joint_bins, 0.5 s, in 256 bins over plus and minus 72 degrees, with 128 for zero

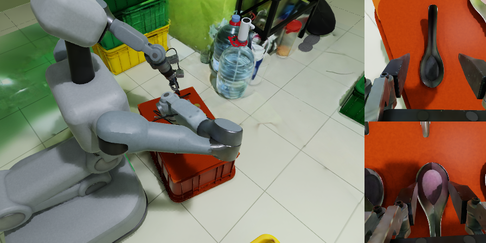R joints 15 59 -81 117 147 13 72, 345 -57 268, 21 -2 -98, -14 -99 -1, 37. L joints -34 -33 93 -108 -112 35 -27, 485 202 312, 33 -17 -93, -45 -89 0, 58. Camera -52 -659 1318, 33 51 -79, 84 -55 0

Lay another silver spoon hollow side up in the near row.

129 129 125 127 129 129 126 146 128 128 128 128 128 128 128 146
